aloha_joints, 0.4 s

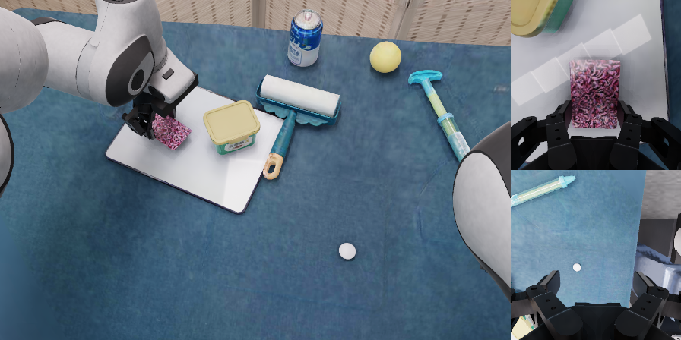R joints 1 -42 -1 -154 0 113 46, 331 -249 323, 2 1 -100, -100 1 -2, 85. L joints 18 41 -22 -105 22 141 61, 639 221 39, 0 0 -100, -84 54 0, 51. Camera 89 1 876, 48 3 -88, 6 -100 0
[0.318, 0.707, -0.382, -1.833, 0.389, 2.461, 1.066, 0.60, 0.009, -0.725, -0.010, -2.683, 0.006, 1.974, 0.796, 1.00]

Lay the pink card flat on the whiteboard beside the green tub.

[0.301, 0.737, -0.362, -1.818, 0.405, 2.478, 1.053, 0.82, 0.009, -0.725, -0.010, -2.683, 0.006, 1.974, 0.796, 1.00]
